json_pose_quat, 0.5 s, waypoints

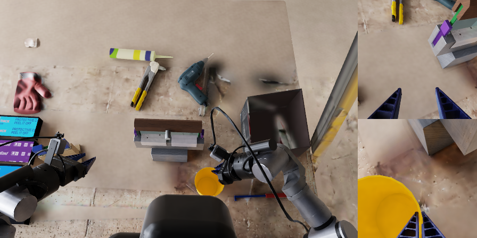R 338 -125 95, 14 58 -80, 88 -44 -16, 5. L 338 299 241, 64 -43 -63, -36 -90 25, 43. Camera 55 -18 1173, 41 2 -91, 2 -100 -1
{"right": {"position": [0.338, -0.125, 0.095], "rotation": [0.228, -0.819, -0.479, -0.218], "gripper": 0.005}, "left": {"position": [0.338, 0.299, 0.241], "rotation": [0.189, 0.895, -0.120, 0.385], "gripper": 0.043}}

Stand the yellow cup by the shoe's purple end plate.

{"right": {"position": [0.437, -0.161, 0.083], "rotation": [0.215, -0.836, -0.452, -0.226], "gripper": 0.000}, "left": {"position": [0.367, 0.218, 0.340], "rotation": [0.207, 0.927, -0.081, 0.301], "gripper": 0.042}}
